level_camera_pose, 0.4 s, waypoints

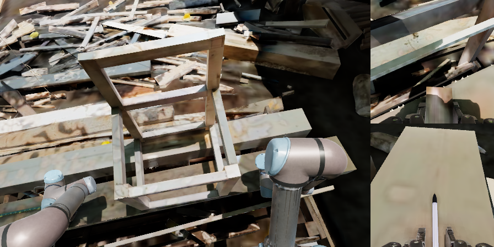R 425 1296 509, 61 76 21, 30 2 -95, 27. L -749 1263 251, -16 89 -44, -96 -4 27, 34. Camera 1977, -9 84 53, 99 11 0
R606824377561576521530502405027 L313816313484589456404496527034

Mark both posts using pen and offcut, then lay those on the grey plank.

R606824377561577521530502405000 L313816313484589456404496527000
